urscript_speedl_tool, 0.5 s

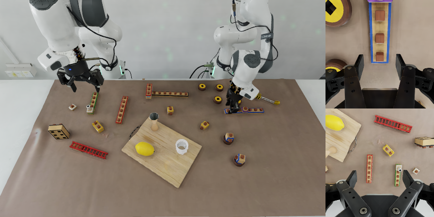R -292 558 491, -1 100 0, -100 -1 1, 87. L 378 859 629, 0 100 0, 4 0 -100, 53. Camera 897, 0 81 59, 100 -1 0

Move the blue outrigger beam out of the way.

speedl(in_tool([0.000, 0.000, 0.000, 0.00, 0.00, 0.00]), a=5) # right
rq_move(1) # right
speedl(in_tool([0.000, 0.002, 0.027, 0.00, 0.00, 0.00]), a=5) # left
rq_move(99) # left
